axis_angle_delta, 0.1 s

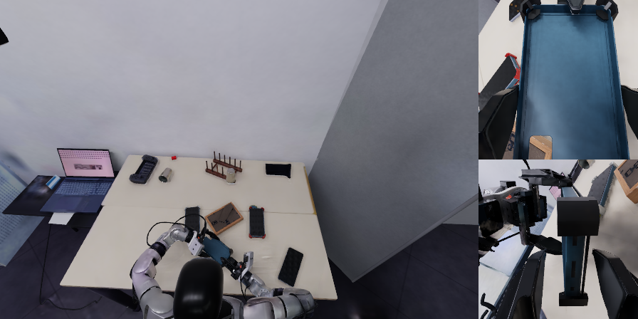R 227 -32 98, 64 76 -3, 43 -39 -82, 39. L 274 23 102, -16 -82 -55, -64 51 -58, 79. Camera -101 -68 1036, 70 -3 -71, -2 -100 2

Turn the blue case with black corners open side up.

right position: 0.2 -0.2 0.0; rotation: -0.25 -0.25 -0.94 0.8; gripper: 4.0
left position: -0.1 0.2 -0.1; rotation: 0.65 0.04 -0.76 0.5; gripper: 6.5
